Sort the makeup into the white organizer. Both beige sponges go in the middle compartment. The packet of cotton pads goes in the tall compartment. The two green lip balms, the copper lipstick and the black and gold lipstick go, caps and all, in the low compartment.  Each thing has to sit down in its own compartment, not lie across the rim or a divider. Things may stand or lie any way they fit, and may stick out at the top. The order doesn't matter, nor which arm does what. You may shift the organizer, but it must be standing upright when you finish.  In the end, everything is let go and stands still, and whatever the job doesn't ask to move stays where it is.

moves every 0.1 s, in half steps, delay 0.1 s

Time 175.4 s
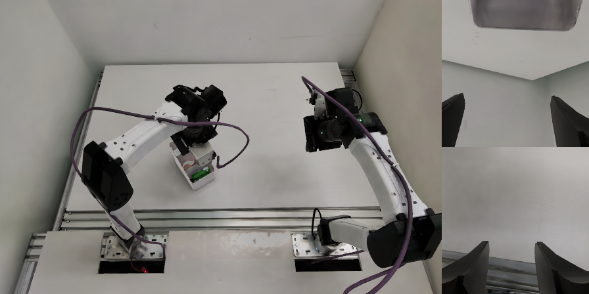C561 R572685353490587548598501518038 L470682368479593530418500442069

L493494493
L496492494
L498492498
L500492500
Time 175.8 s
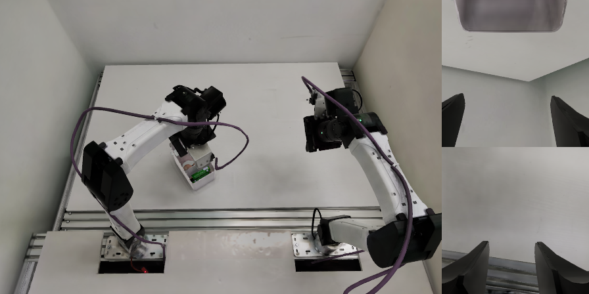C561 R572685353490587548598501518038 L469682367477593528418497442069

L502492500
L502492502
L502492502
L500492504
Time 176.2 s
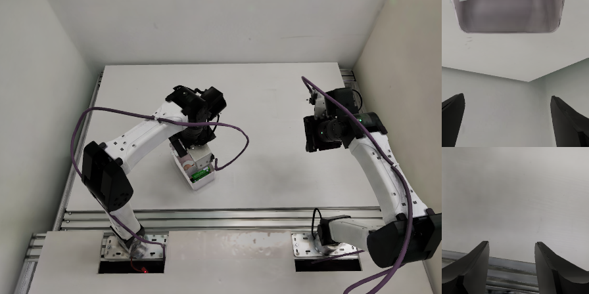C561 R572685353490587548598501518038 L469682366477593528418497443069

L500494504
L500496504
hold
hold
